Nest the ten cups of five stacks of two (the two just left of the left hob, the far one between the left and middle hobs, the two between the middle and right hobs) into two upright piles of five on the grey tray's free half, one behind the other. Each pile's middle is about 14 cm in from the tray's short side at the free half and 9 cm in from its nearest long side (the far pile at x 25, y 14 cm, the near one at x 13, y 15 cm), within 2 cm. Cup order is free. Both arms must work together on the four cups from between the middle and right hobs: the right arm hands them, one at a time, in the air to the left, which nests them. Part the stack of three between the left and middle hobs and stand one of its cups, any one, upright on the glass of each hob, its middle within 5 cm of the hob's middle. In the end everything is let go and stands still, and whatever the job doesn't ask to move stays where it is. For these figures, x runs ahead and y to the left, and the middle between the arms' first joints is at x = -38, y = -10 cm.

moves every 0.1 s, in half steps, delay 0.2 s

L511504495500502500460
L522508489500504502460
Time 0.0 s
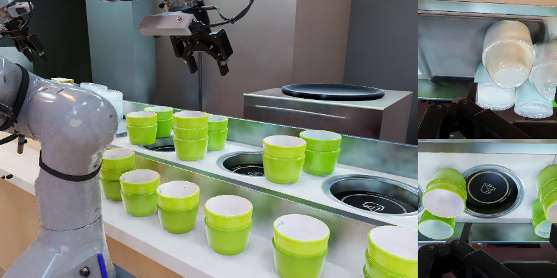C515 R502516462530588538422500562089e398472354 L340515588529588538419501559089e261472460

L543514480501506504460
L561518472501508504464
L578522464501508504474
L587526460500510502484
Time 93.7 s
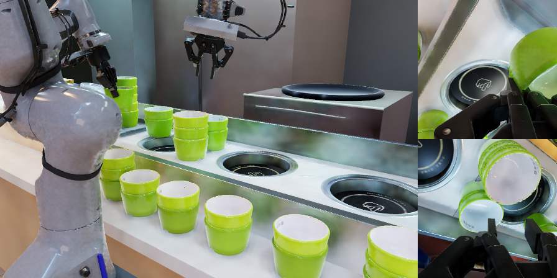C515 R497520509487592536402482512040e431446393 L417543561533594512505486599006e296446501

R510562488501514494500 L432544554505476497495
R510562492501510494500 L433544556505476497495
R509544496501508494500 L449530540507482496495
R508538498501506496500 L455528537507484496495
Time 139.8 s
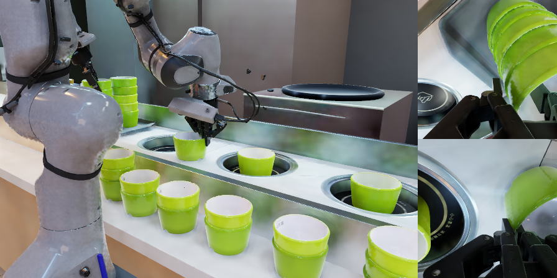C515 R498571509502593537411485543006e441446409 L395539584531591527475480595041e287447496

R500486498498500500494 L463434471
R500472498 L462432469497500505500
R499464496 L465434471495500505500
R496434501 L470414476495500505500
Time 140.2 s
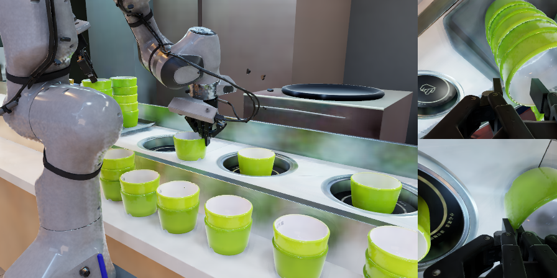C515 R498571509502593537411485543006e440446409 L392529582531591528474480595040e281449490

R495410503 L475400481495500505500
R487416523 L480426486497500505500
R478432538 L484458491
R469464554 L487492495495500505500
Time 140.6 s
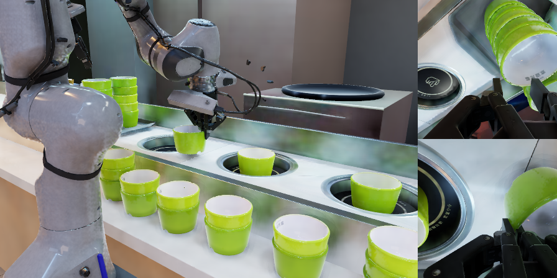C515 R497564511502593538411484542006e439446406 L390515579531591528475479595040e277451486

R465492563 L487510497495500505500
R466508569 L487512499495500505500
R468518577 L489512498495500505500
R471520582 L492510500495500505500
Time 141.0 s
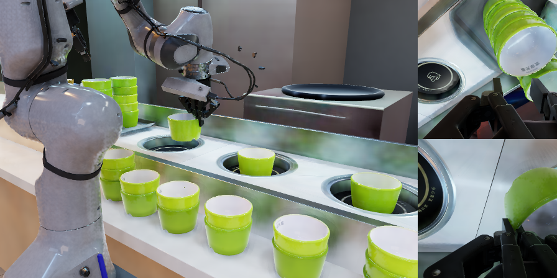C515 R492557518502592539411484542006e437446406 L389510578531591528475479594040e275452485

R474522588 L494506501
R475520590
R475520590
R476518585 L504500501
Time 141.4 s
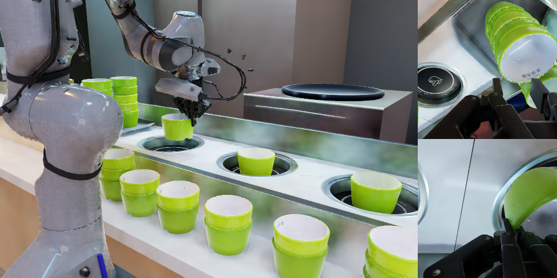C515 R486560528501593537411484542006e439446412 L387512578529592526474481595040e275452485

R481518578
R485514569
R493510551
R495508544
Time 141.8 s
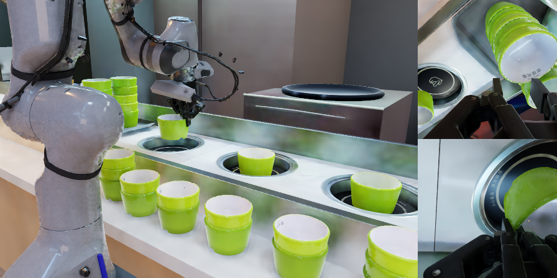C515 R481562538501593537411484542006e443448420 L388512578529592526475481595040e276452486

R496506538
R496504536
R495504534
R495504532
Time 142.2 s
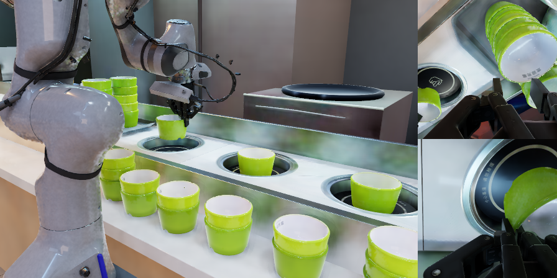C515 R480564543501593537411484542006e445449424 L388512578529592526475481595040e276452486

R497504531
R497504531
R498504529
R501504522
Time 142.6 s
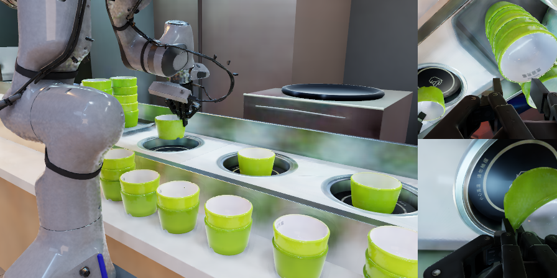C515 R478564546501593537411484542006e446450426 L388512578529592526475481595040e276452486

R502502518
R503502514
R503500514
R503500512
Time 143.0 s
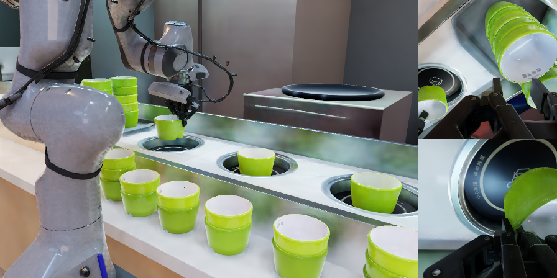C515 R478565548501593537411484542006e446451427 L388512578529592526475481595040e276452486

R503500512
R504502507
R503502503
hold
